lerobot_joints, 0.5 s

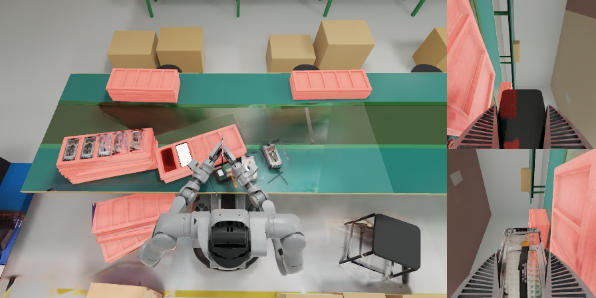R joints -112 -11 -12 -117 93 -18 3, 498 18 194, 84 55 0, 0 -1 -100, 74. L joints 109 29 15 -116 -108 6 -7, 525 46 194, 86 -52 1, -1 1 100, 73. Camera -193 6 1461, 49 1 -87, 1 -100 -1
{"right_j1.pos": -112.5, "right_j2.pos": -11.5, "right_j3.pos": -12.4, "right_j4.pos": -117.4, "right_j5.pos": 93.0, "right_j6.pos": -17.6, "right_j7.pos": 2.7, "right_grip.pos": 61, "left_j1.pos": 108.6, "left_j2.pos": 28.8, "left_j3.pos": 15.0, "left_j4.pos": -115.7, "left_j5.pos": -108.2, "left_j6.pos": 6.3, "left_j7.pos": -7.2, "left_grip.pos": 61}

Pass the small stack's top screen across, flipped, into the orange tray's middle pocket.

{"right_j1.pos": -112.5, "right_j2.pos": -11.5, "right_j3.pos": -12.4, "right_j4.pos": -117.4, "right_j5.pos": 93.0, "right_j6.pos": -17.6, "right_j7.pos": 2.7, "right_grip.pos": 72, "left_j1.pos": 108.7, "left_j2.pos": 28.7, "left_j3.pos": 15.1, "left_j4.pos": -115.8, "left_j5.pos": -108.0, "left_j6.pos": 6.2, "left_j7.pos": -7.2, "left_grip.pos": 56}
